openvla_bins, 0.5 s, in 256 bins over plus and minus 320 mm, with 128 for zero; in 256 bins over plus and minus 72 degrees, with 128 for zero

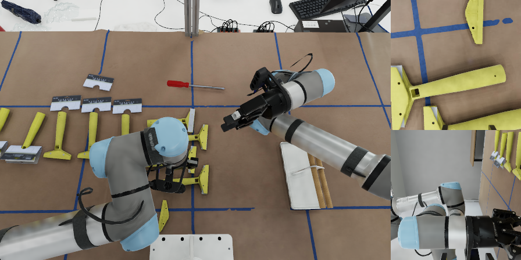R 82 -16 559, -90 39 -16, -1 36 93, 48. L -66 117 701, -6 35 94, -99 -14 -1, 47. Camera 779, 2 -37 -93

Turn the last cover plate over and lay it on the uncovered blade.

128 128 128 128 128 128 139 123 146 126 127 130 128 141
